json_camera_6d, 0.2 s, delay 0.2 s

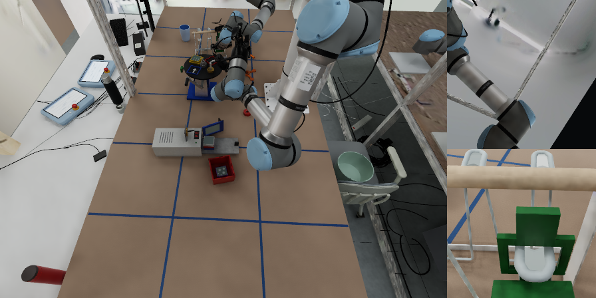R -26 -724 1635, -15 -18 97, 98 -16 12, 85. L 91 -533 1022, 15 -95 27, -49 -31 -81, 72. Camera 1048, 1 -55 -83
{"right": {"position": [-0.026, -0.724, 1.635], "rotation": [-0.138, -0.969, -0.204, 0.979, -0.165, 0.117], "gripper": 0.085}, "left": {"position": [0.091, -0.533, 1.022], "rotation": [-0.855, 0.006, 0.518, -0.495, -0.307, -0.813], "gripper": 0.072}}

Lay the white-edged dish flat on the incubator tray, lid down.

{"right": {"position": [-0.023, -0.712, 1.624], "rotation": [-0.137, -0.969, -0.204, 0.979, -0.164, 0.118], "gripper": 0.086}, "left": {"position": [0.091, -0.533, 1.022], "rotation": [-0.855, 0.006, 0.518, -0.495, -0.307, -0.813], "gripper": 0.072}}
